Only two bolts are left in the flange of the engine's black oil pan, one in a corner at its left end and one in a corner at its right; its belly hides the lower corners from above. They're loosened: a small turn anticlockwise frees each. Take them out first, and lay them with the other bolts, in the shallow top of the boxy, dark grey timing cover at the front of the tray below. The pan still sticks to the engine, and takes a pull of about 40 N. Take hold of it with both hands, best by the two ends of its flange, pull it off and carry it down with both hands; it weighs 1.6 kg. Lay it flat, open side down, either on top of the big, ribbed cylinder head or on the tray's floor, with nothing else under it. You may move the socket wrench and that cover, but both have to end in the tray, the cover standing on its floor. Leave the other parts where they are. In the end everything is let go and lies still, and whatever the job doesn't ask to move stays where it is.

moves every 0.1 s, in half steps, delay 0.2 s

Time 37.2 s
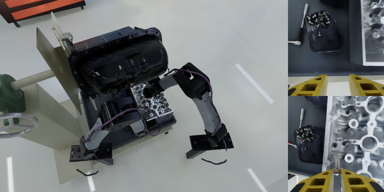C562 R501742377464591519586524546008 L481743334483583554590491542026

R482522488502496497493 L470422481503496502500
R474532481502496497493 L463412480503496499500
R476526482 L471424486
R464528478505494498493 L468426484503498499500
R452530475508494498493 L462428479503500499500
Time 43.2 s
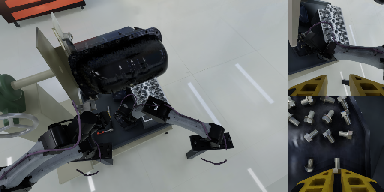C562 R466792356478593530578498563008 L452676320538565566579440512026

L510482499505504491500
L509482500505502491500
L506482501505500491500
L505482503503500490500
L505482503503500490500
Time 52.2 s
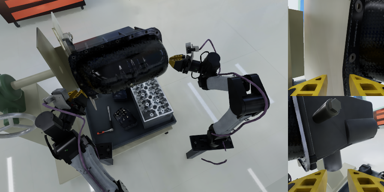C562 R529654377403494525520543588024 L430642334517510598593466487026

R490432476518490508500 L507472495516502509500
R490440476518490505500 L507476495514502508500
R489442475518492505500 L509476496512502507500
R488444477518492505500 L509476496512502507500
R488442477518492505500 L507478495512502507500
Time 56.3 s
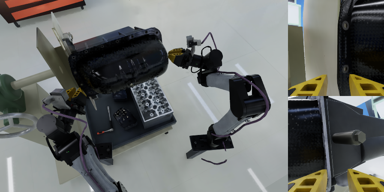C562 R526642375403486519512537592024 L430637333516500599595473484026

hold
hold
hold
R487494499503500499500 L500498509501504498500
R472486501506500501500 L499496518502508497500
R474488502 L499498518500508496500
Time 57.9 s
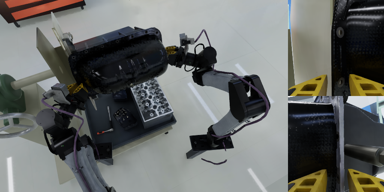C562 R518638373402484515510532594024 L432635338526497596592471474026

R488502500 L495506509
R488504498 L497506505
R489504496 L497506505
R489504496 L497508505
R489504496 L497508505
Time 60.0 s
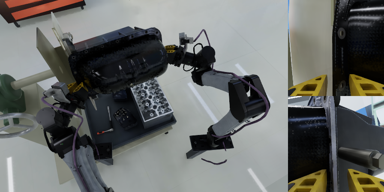C562 R517637376403484520514533593024 L432635339528497596591470473026

R494502490
R492502489501496498476 L502502501498498499474
R493502487501496498476 L504500500498500499474
R500504491499498497492 L499502502498496499486
R499504493499500497492 L498502499498498499486
R499504493501500498492 L497502498498498499486
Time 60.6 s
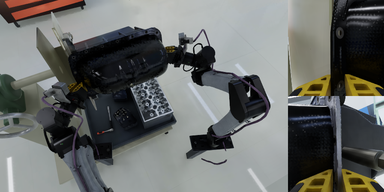C562 R516637374403484518512532594009 L433635339529497596591470472015

R499504493
R501504494
R499504493
R499504493
R499504493
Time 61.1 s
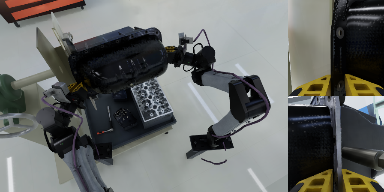C562 R516637374403484518512533594009 L433635339529497596591469472015

R502502488 L500500496
R505500482 L502500492
R508496477 L503498490
R512494470 L504498489
R513492464 L505496487
R517490461 L506496485
R517488457 L506494481
R520486452500492500491 L507494479
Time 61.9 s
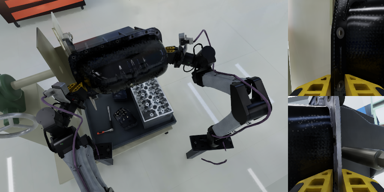C562 R517637374403485521515533593010 L433635339529497596591469471015

R521484450500490500491 L508492477
R521484445500488500491 L511490476
R522482444502486501491 L513490473
R521482445502486501491 L514488471
R515486456502486501491 L517488470
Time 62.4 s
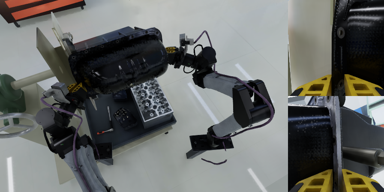C562 R517636373404485524519533592010 L433635339529497596590468472014

R510484469503490502492 L514488476
R506478476505492503492 L512482479
R506476481507494504492 L513480477
R516464475505498503492 L521468479502502501490
R527444464509502505492 L530444480505506503490
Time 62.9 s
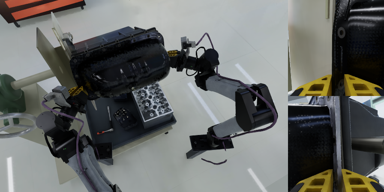C562 R519638369403488521515536592009 L434636335528499596591467473014

R543430451505506503492 L538428480501508503490
R554420441503510502492 L541418479499512502490
R543422448509508505492 L531422481505508503490
R535426449509508505492 L529428482507508504490
R533436454507508504492 L526438482505508503490
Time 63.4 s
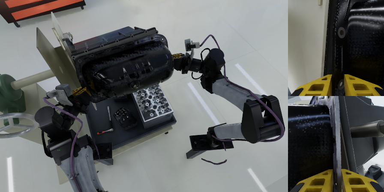C562 R524638365403496525520547586009 L438637334532511594587458475014

R533438454507508504492 L524438486502508501490
R524434461513506505492 L519434486509508505490
R520432463517506507492 L517434486513506505490
R517432466518504508492 L517436486515506506490
R519430467521504507492 L516434488516506504490
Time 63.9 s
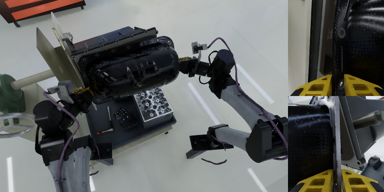C562 R530637359405503530526556579009 L442636333537520591585453476014

R519426467523504508492 L516430488518506505490
R516424468525504509492 L515430490520508504490
R517424470525504509492 L515430490520508504490
R517422470526504507492 L514430492520508504490
R513422477527504508492 L513430493522508505490
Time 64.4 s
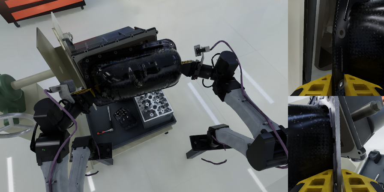C562 R532638356405507532529561574009 L444636332539526588584450478014

R510420483531504510492 L509428496525506505490
R508418486535502511492 L507426495529506505490
R507418488535502511492 L508426498531506506490
R507418488535502511492 L508426498531506506490
R507416488535502511492 L508426498531506506490
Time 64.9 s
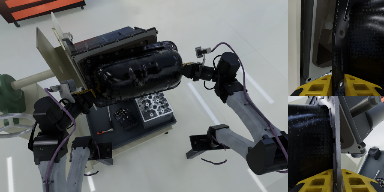C562 R533638354406510533531564571009 L445637331540530587583449479014

R507418488535502511492 L508426498531506506490
R507416488535502511492 L508426498531506506490
R519418470526506507492 L518426492520510502490
R532420451515510506492 L529426484509514500490
R542428429501514503492 L539430476497516498490
R545434420493514501492 L541436468489518496490
R530434439501510503492 L529444477496514495490
R524446440495508502492 L529452477493514492490
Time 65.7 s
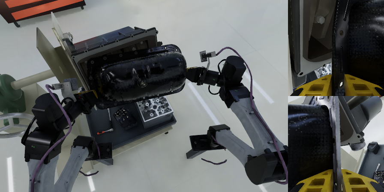C562 R538638348408515537536570562009 L448635329543538582582446482014

R525462438487508502492 L534460476488514489490
R526476430478506502492 L540464470480514487490
R524480424476506502492 L543462469478512481490
R516492426473502503492 L540468465476508477490
R512502429470498504492 L541474463472506475490
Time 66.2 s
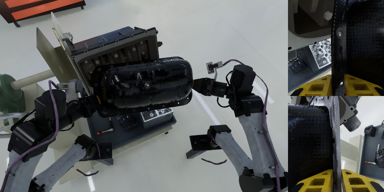C562 R543641335412527538543581541009 L453637322548555568581442490014

R504512436468494505492 L541482463470502472490
R499518440467492507492 L545484465468500466488
R496522454468488505492 L546492466469496462488
R496526466468488505492 L550498468468492459488
R493534487468482505492 L558508475468488455490
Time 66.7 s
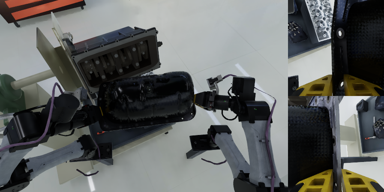C562 R546649322414541530547587516009 L455645311549571550580440506013

R493544505469480506492 L565514481470484451490
R496548528474478506492 L575512496477480451490
R497548542482478508492 L582504509484480447490
R499538547489478512492 L587492521491480447490
R502534554498482515492 L593484534501482448490
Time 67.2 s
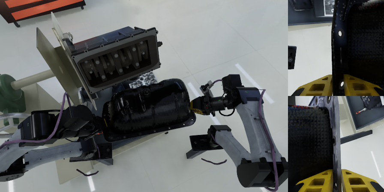C562 R547664320417555504555583490009 L457662301550582529574442536013

R504528562506484517492 L596478545510486449490
R507524570513484521492 L599474553515486449490
R502508558516486520492 L593458552518490451490
R503502561521488523492 L594452557525492452490
R503502564523488524492 L597456563525492455490
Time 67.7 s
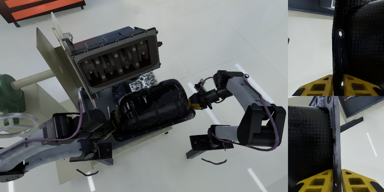C562 R551679330420558485560578482009 L463677301550583525565446553011

R507512575523488524492 L602464571527492456491
R503504561522490526492 L595454567527494456491
R502504558522490526492 L593454568529494457491
R504506559522492526492 L594454573531496457491
R504516566521490528492 L598462580532494458491
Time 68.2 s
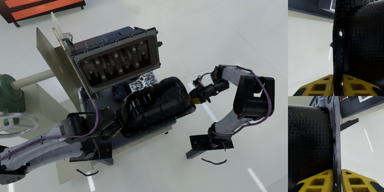C562 R554687341421558480561578485009 L469685306549583527561446558010

R500506550519492527492 L591450571531496460491
R501506548519494527492 L588452572533498461491
R501506551519494527492 L588454576533498461491
R501514560519492527492 L588464584535496462491
R501522560518492529492 L590466589537496463492
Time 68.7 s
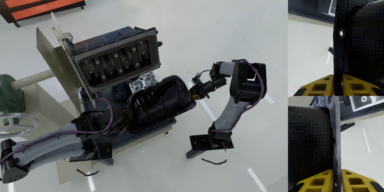C562 R559698352421557477560579490009 L475695313546583530558446561009

R502524558518494529492 L589468591538498464492
R500516550518496529492 L583462585537498466492
R500518550518496529492 L581464589539498467492
R500520553520496530492 L581466593541500468492
R499512547518496529492 L578460589541500468492
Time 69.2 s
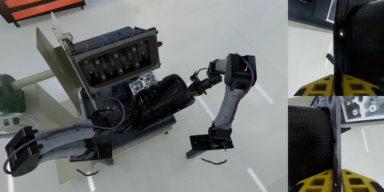C562 R561711363421556474559581495009 L479707320544584533556446562009

R497516546518496529492 L575464592543500469492
R497518546521498528492 L574468594543500469493
R496508539519498527492 L571460590542500471493
R495514541519498527492 L570464592543500472493
R495518545521498528492 L568470595545500472493
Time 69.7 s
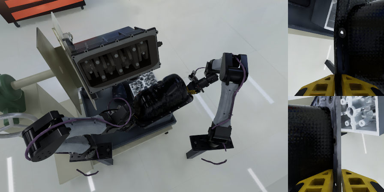C562 R563722373420554474556583499009 L482719327543583536556445562008

R494508540519498527492 L567462593545500472493
R492516539519498527492 L565468593545500472493
R492518544521498528492 L564474595547500473493
R493506537520498525492 L562462590547500473493
R491512536520500525492 L559470588546500475493
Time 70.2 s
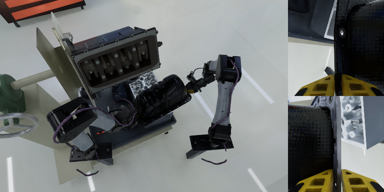C562 R564733380419553474554584503009 L484729333540583539556444561008

R493512537522500526492 L556476588548502476493
R494512540523500524492 L556478593547502478493
R491518541523500524492 L551488590546502480493
R493518542525500525492 L548492586545500481493
R492516544526498524492 L548494586546500482493
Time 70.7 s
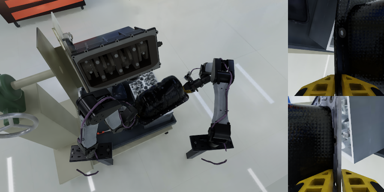C562 R563744386418552475552585508009 L484741338539581543556442559008

R490516543526498524492 L542500581546500482493
R488514539527498522492 L538506576545500484493
R487514541529498523492 L534510574545500484493
R486510538529498521492 L527514567544500488493
R484508537529496523492 L520516559542500491493
